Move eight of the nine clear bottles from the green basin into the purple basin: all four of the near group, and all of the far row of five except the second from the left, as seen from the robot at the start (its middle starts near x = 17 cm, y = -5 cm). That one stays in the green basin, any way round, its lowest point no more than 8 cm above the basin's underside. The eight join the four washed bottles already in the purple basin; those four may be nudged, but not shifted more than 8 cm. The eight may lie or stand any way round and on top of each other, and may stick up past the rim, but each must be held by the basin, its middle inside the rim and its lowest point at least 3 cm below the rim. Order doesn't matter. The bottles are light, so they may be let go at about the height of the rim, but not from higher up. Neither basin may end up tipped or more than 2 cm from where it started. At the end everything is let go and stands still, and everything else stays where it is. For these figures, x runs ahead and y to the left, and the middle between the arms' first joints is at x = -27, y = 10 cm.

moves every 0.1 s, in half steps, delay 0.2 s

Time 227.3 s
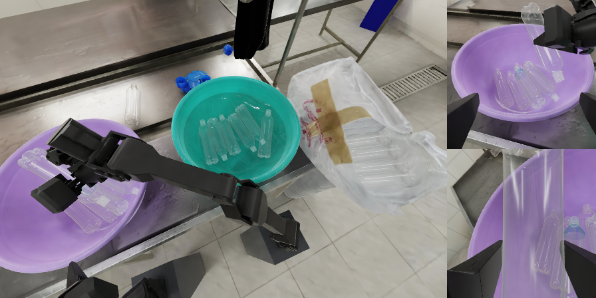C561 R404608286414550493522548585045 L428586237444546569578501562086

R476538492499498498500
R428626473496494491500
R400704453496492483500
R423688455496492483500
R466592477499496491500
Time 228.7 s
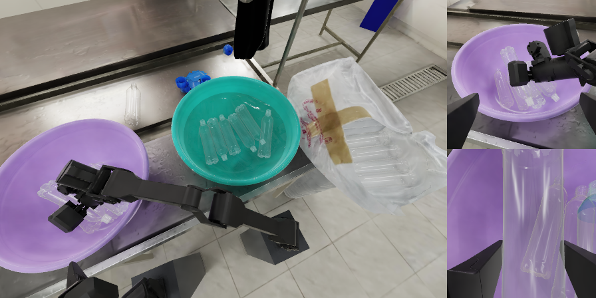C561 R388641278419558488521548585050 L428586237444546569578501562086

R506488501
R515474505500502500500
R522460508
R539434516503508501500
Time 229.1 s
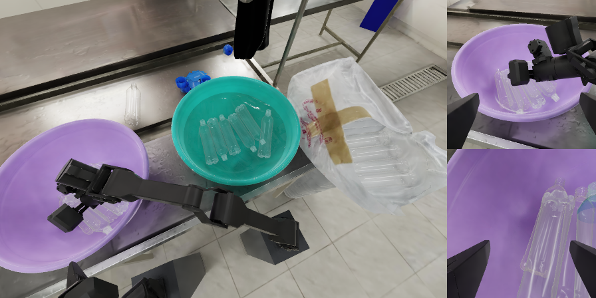C561 R389640278419558488521548585070 L428586237444546569578501562086

R552416526506512501500
R561408535507514503500
R560408537507514503500
R562412541506514501500
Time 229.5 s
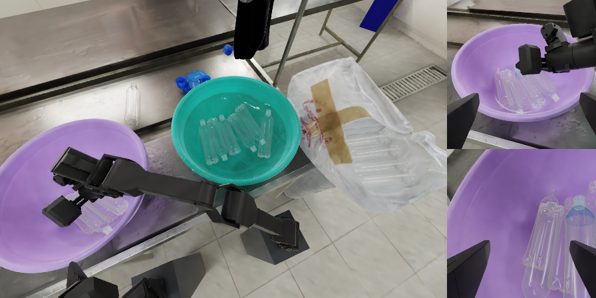C561 R397625282418557494526546585070 L428586237444546569578501562086

R562412541506516501500
R538446526504510502500
R513482509
R499504498
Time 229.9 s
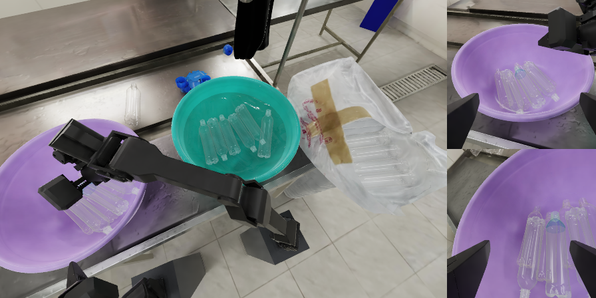C561 R409608290417556505533543584070 L428586237444546569578501562086

R499504498
hold
hold
hold
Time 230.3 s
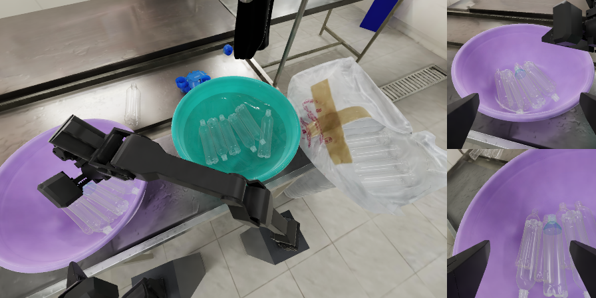C561 R409607290417556505534542584070 L428586237444546569578501562086

R507504515501504497500
R529516560501516490500
R563534616501532480500
R607546666502548470500
R651556693501560461500
R696558697498568453500
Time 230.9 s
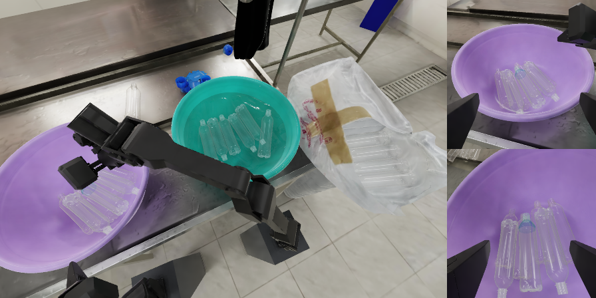C561 R418611306424563517549538578070 L428586237444546569578501562086

R738558684496572450500
R770554656492574448500
R787546617489572445500
R787534572485568448500
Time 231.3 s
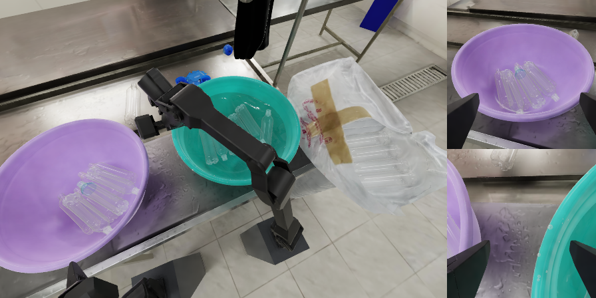C561 R461622343463582543588516545070 L428586237444546569578501562086

R768524532483562451500
R735516498482552457500
R693508478482542464500
R640502474484532475500
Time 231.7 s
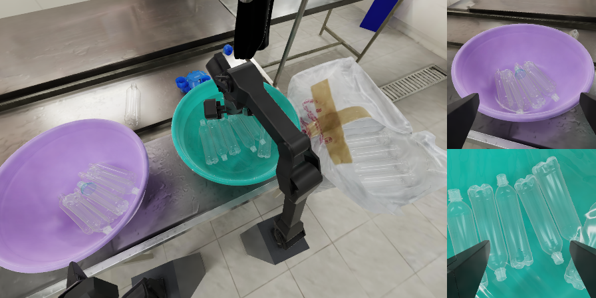C561 R516627355514591540599484501070 L428586237444546569578501562086

R582500480490518485500
R532498491497506495500
R506498498
hold
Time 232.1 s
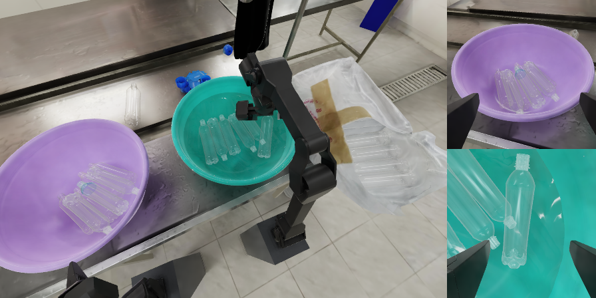C561 R541627351534590527594469485070 L428586237444546569578501562086

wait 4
R504526507497506499500
R511584517492516498500
R518632517485522495500
R518618510486520497500
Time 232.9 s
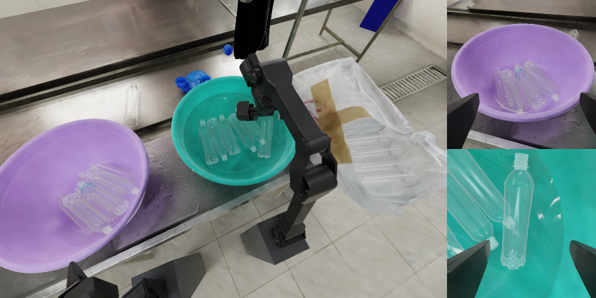C561 R542630352535590525594469484070 L428586237444546569578501562086

R511556502493510497500
R503510501
hold
hold
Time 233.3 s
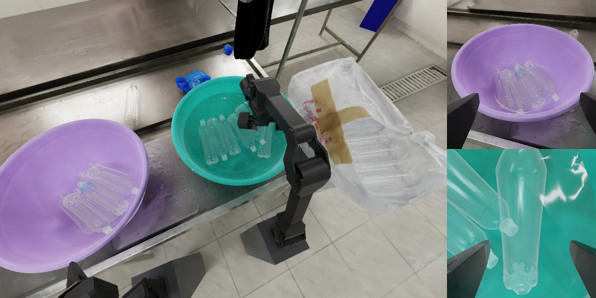C561 R544648353539591515591465476070 L428586237444546569578501562086

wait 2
R503512501500500500494
R506522501500500500494
R507524503
R507526503498500501496
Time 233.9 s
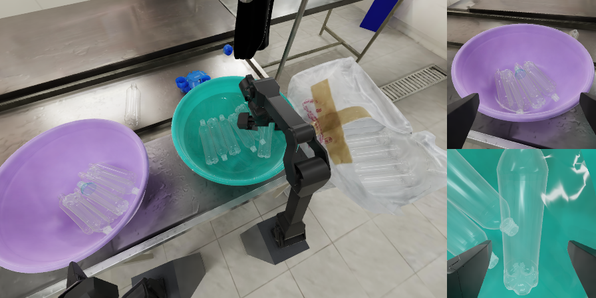C561 R545649353539591515591465476063 L428586237444546569578501562086

R507528503
R504522502
R505518504499502498506
R503520505
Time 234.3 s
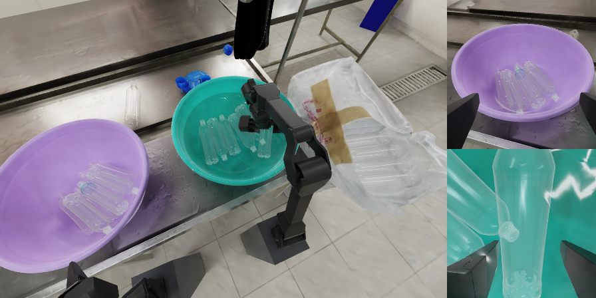C561 R546654354539591515591465476055 L428586237444546569578501562086

R504524507
R506524506
R506524506
R506524506
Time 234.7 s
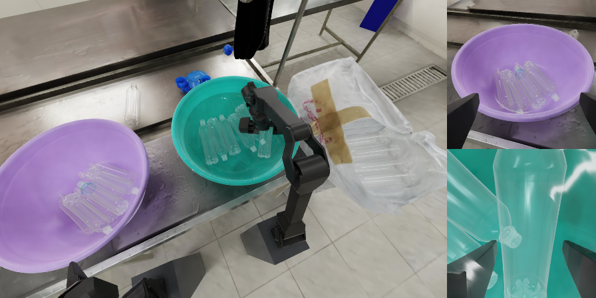C561 R547658355539591514590465475057 L428586237444546569578501562086

R503516505500500500494
R501508502498500501494
R502504499498500501488
R502506499500500500488
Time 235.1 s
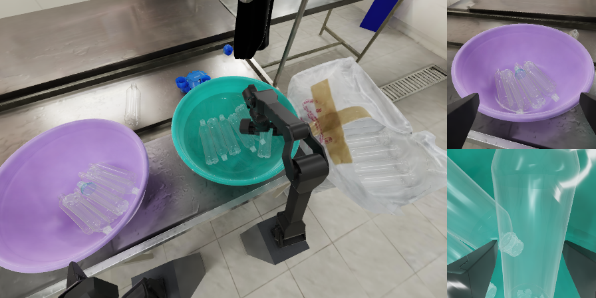C561 R547661356539591515590465475053 L428586237444546569578501562086

R502504499500500500494
R502506499498500501488
R497488495500498500494
R492472491501498502494
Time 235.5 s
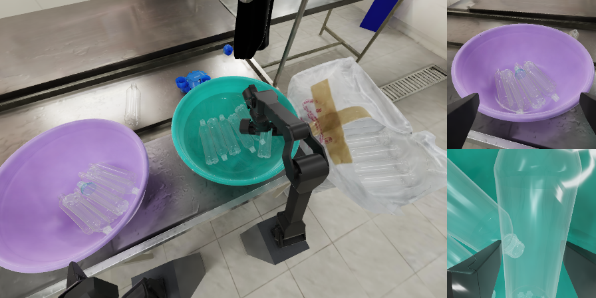C561 R547662356539591515591466475048 L428586237444546569578501562086

R476440482509492503494
R461416477517488508504
R450408475522484512500
R448410474523482514500
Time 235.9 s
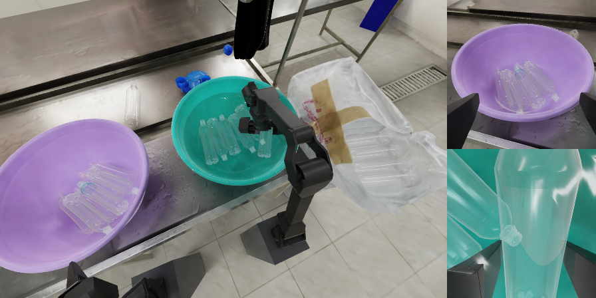C561 R545654354537591520592468477047 L428586237444546569578501562086

R443412475526482514500
R440414477528480513500
R440416477528480513500
R438416478529480515500
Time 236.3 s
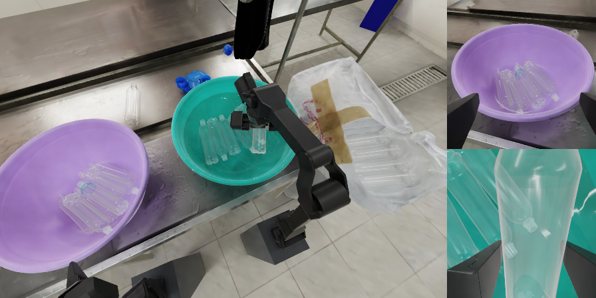C561 R534636349525589539597479485047 L428586237444546569578501562086

R437418476527480516500
R435418477526480514500
R435418477528480513500
R438418478529480515500
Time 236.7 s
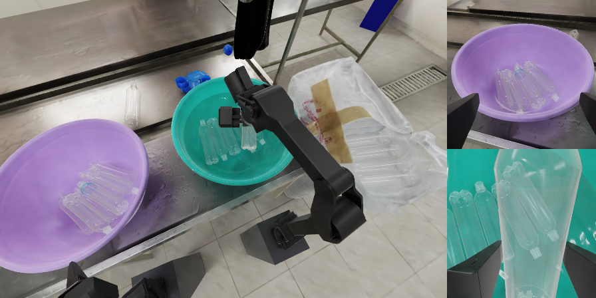C561 R521619345510581558600491496047 L428586237444546569578501562086

R464452488518488510500
R488484496505496504500
hold
hold
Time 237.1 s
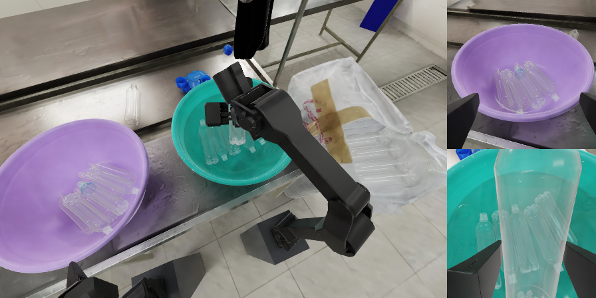C561 R511607342497572570600499506047 L428586237444546569578501562086

hold
hold
R481494503502494499500
R424480511510478501500
R347464513518456502500
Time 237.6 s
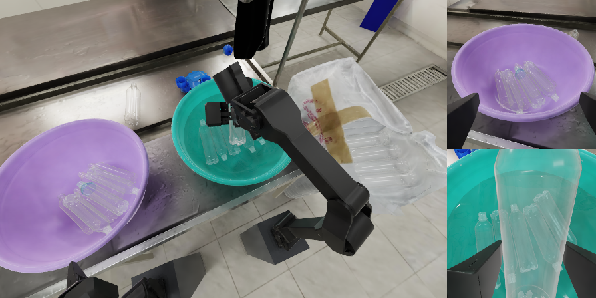C561 R511607342497572569600499506047 L428586237444546569578501562086

R280452502527438504500
R236448471533428507500
R217448431537424509500
R230454391538426511500
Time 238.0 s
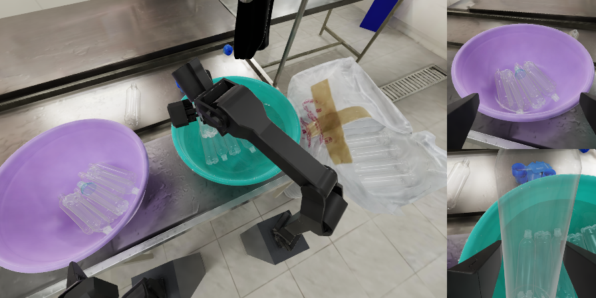C561 R477600343472562573593497538047 L428586237444546569578501562086

R268462374534436512500
R324472378526450511500
R397484419515470509500
R461492466507488503500
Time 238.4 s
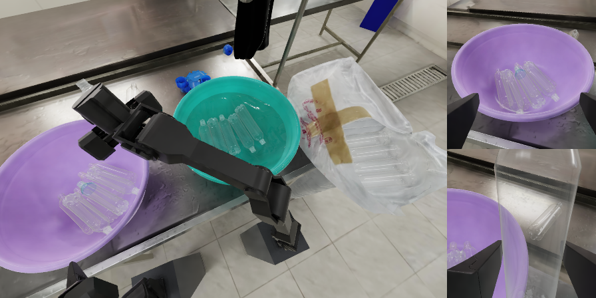C561 R426593322434542562565489576047 L428586237444546569578501562086

R492498495
hold
hold
hold
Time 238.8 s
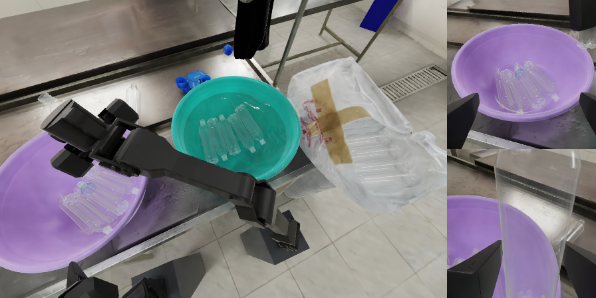C561 R417592315428538558558487581047 L428586237444546569578501562086

R483546499494502494500
R448650493482504476500
R433738484473504458500
R449714480476504463500
R482600490489502483500
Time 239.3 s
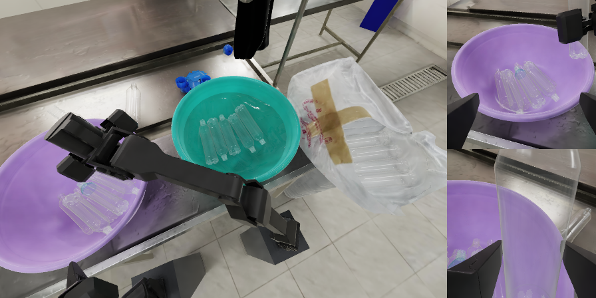C561 R411610314433549556558487580047 L428586237444546569578501562086

R497512499
R500492500
hold
hold
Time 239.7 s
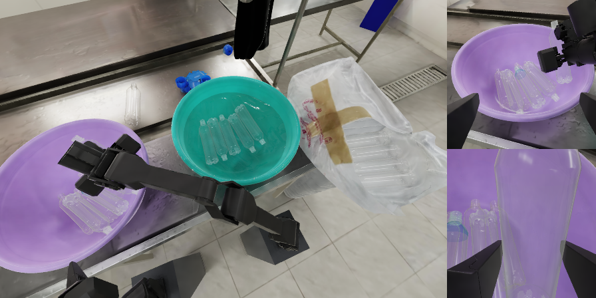C561 R407630313441561553557486581047 L428586237444546569578501562086

hold
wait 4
R503496501500502500523
R503496501500502500523
R503490498500500500515
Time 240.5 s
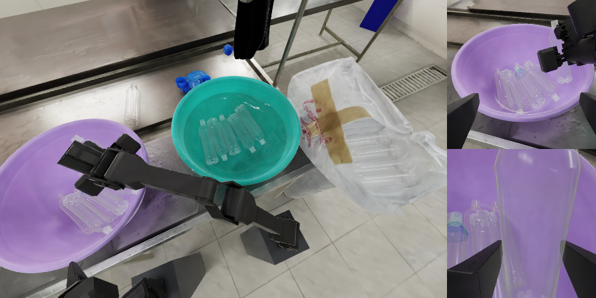C561 R407630313441561553557486581051 L428586237444546569578501562086

R503488498
R510476493501498502500
R514464489500496504500
R521452489501490513500
